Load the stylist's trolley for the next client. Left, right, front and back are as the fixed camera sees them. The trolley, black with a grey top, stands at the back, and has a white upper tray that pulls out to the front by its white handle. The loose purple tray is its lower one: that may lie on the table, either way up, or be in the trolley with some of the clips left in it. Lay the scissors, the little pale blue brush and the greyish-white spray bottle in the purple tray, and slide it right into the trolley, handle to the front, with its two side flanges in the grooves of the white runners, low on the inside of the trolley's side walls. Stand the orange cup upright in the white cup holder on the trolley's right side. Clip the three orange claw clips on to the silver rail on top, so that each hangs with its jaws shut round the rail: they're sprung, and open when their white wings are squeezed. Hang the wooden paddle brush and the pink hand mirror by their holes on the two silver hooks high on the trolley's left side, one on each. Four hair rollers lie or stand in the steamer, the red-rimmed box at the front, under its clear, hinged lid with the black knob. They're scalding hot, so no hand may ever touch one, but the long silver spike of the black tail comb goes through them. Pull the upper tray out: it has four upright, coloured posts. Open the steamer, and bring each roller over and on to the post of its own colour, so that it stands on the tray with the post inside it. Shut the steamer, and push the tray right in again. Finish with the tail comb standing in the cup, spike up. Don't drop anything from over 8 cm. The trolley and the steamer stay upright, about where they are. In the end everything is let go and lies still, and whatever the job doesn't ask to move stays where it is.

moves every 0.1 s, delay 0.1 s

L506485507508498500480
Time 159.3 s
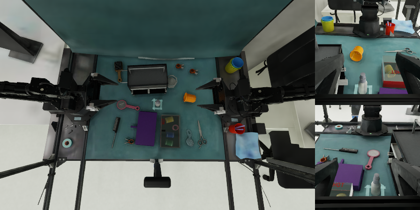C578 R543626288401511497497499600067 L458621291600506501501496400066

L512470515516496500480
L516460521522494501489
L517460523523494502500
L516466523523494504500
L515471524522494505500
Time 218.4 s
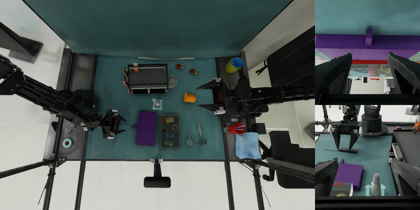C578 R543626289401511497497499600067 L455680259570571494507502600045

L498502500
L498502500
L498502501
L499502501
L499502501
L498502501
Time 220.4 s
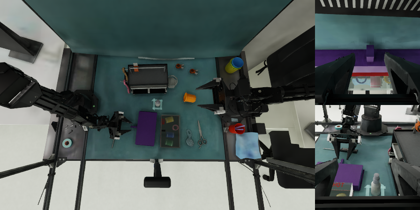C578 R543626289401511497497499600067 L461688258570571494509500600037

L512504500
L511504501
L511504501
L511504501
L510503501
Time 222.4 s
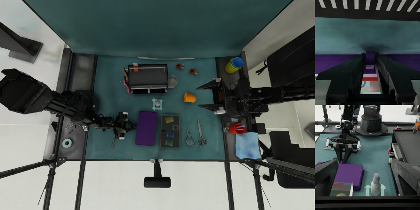C578 R543626289401511497497499600067 L467691258570571494509500600010

L500500500500501500491
L500500500500500500491
L499486500
L500471500
L502456499497503499491
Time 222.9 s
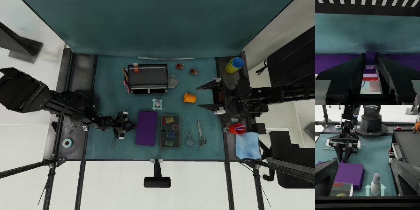C578 R543626289401511497497499600067 L466689259570572495509499600010

L503450499494506498491
L506450502493512496491
L508451504493516495491
L507457506499520496491
L507459505504523497491
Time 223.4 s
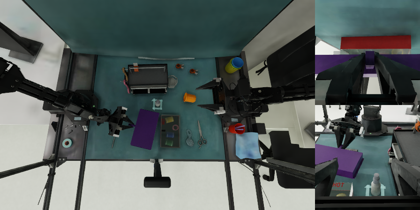C578 R543626289401511497497499600067 L467670260569569479525504597010

L506466504508523499491
L506470504510521500491
L506474505513520502491
L506476505514519503491
L506479505515517504491
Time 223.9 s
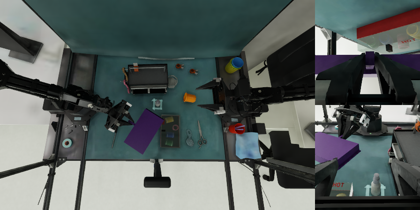C578 R543626289401511497497499600067 L469658262559574467556493583010

L506481505515516504491
L506485505516516505491
L506488505517515506491
L506490505517514506491
L506490504518514506491
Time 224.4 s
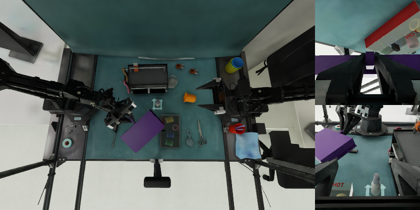C578 R543626289401511497497499600067 L470653265544586474575481564010

L505491502518514507491
L504491501518513507491
L504492501519512507491
L505492501519512507491
L505494501520511507491
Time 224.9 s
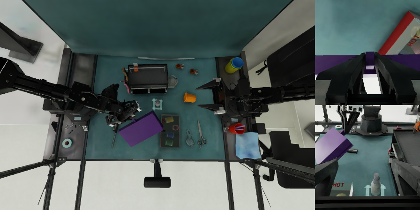C578 R543626289401511497497499600067 L471651268529595492587477543010

L504495503520510507491
L504495502521509507491
L505495502521509507491
L504496502521508508491
L504496502521507507491
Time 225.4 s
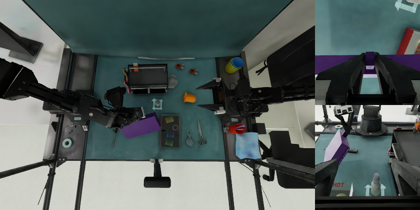C578 R543626289401511497497499600067 L472651269516597519595480524010

L504497503522506507491
L504497503522506507491
L504497503523505507491
L504497503523504507491
L503497503523504506491
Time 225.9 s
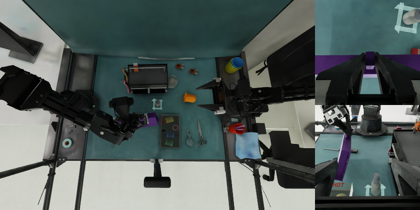C578 R543626289401511497497499600067 L473652272505588548599488511010

L503497503523503505491
L503497502523502505491
L504498502523502505491
L504501502523501505491
L504504502524501505491
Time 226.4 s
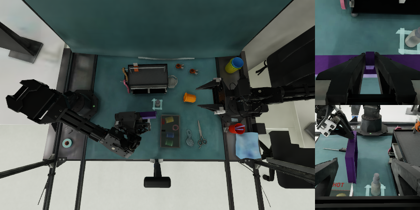C578 R543626289401511497497499600067 L474654274498567574600497506010

L502506500516501503491
L501505499509501500491
L501503498504501498491
L501502498502501499491
L500503498
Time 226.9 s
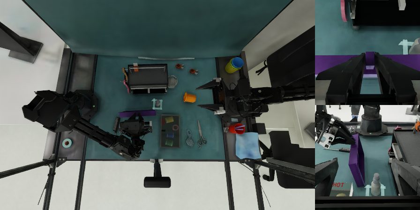C578 R543626289401511497497499600067 L475659274494554584600501506010

L500504498
L499504499502502499491
L499502499
hold
hold
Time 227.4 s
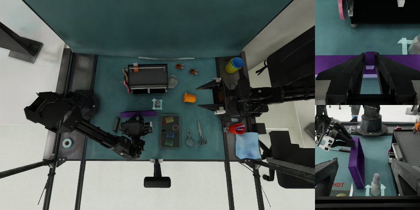C578 R543626289401511497497499600067 L475661274496553585600500505010

L498500499
L498500499
L498500499
L498500499
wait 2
L498500499
hold
L499502492493500500507
L499506485486500500500
L500508479480500500500
L501508476477501499500
L502508475477501499500
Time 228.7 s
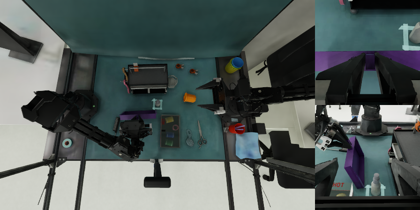C578 R543626289401511497497499600067 L475663269496564576600500505010

L502507476477500499500
L502508476477500499500
L503507475477499498500
L503509474478499498500
L502511472478500498500
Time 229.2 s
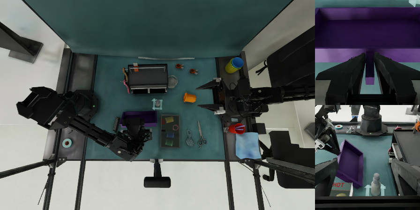C578 R543626289401511497497499600067 L475671258497586550600501505010

L501515472479501498500
L501517473481501498500
L502517477485501498500
L501517482489500498500
L501513488494500499500
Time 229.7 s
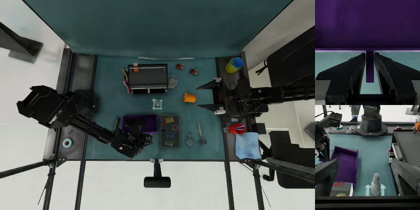C578 R543626289401511497497499600067 L476680246499597525600500505010

L499513491496500500500
L500512492496501500500
L499512492496501500500
L499507494
L499505496
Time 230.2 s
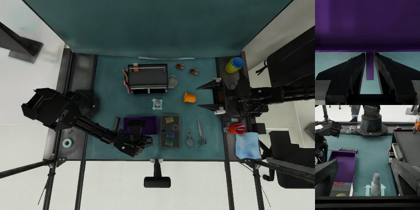C578 R543626289401511497497499600067 L477686243499598519600500505010

L499506496
L499507496
L499506496
L499506497
L499507496
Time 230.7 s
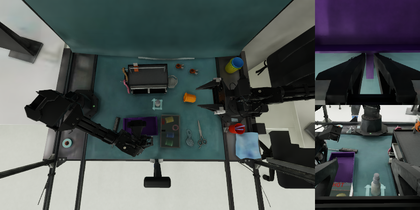C578 R543626289401511497497499600067 L477689242499598518600500505010

L498507496
L498504498
L498502498
L498503498
L498502498
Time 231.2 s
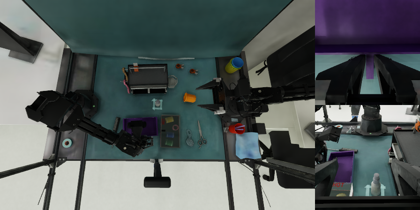C578 R543626289401511497497499600067 L477690241499598518600500505010

L498502498
L498503499
L498502499
R498508513503505495477 L498502498500501500525
R495517526506509490477 L498502499499501501525
R495515525505509491487 L498500499500501500514
R496514527505509491500 L498484497
R498517529505509489500 L499469495499500499500
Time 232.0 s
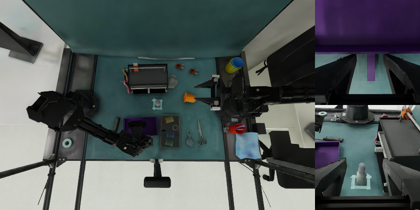C578 R542632296402520507505493600045 L476691241498598518600501505034

R498514525504508491500 L500467494
R500515526504508490500 L499462501496498494500
R501517528505508488500 L494460509494496491500
R502515527504508489500 L493464511494496491500
R504516527503507489500 L489469517493494490500
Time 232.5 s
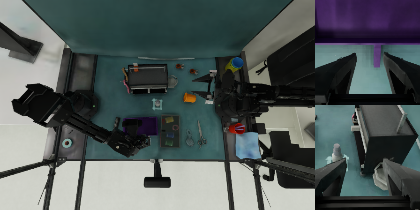C578 R542640307409535520516485598045 L473679242502599515600497507034

R506518529503507488500 L487471524492493489500
R506516526503506489500 L489473524493493489500
R509517528501507488500 L488473525493492489500
R511519529499507487500 L485474527492492488500
R510517527499506489500 L487476524493493489500
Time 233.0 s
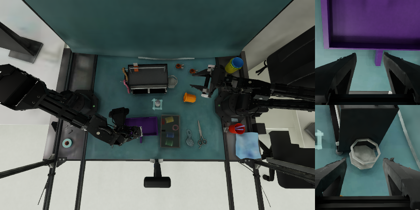C578 R545649319420551531521475595045 L467669251516599506597483517034

R513518526497506489500 L488476525493493489500
R515519526496506488500 L486476526493493489500
R514518524495507489500 L487479525494493490500
R517518523495506489500 L487480525493492491500
R519520523495504488500 L486479525493492490500
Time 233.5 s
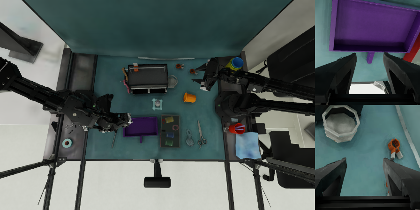C578 R552658330435567535524474594045 L460658261531595499591471529034

R520519523494504489500 L487480524494492491500
R522519522492504490500 L486480524494493491500
R524520520490503491500 L485480525493493490500
R524520519489503492500 L487481524493493490500
R523517517489503495500 L487480524494493490500
